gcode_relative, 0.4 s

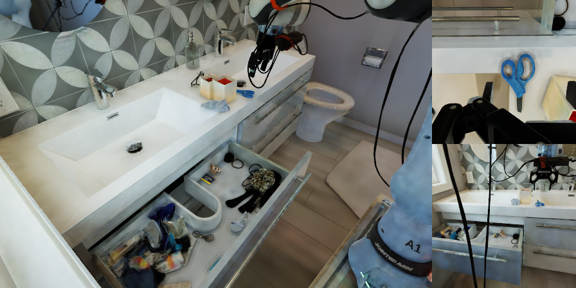R 660 -239 111, 17 3 -99, -17 99 0, 78. Camera 61 494 517, 58 -50 -64, -65 -76 0

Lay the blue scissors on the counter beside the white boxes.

M2
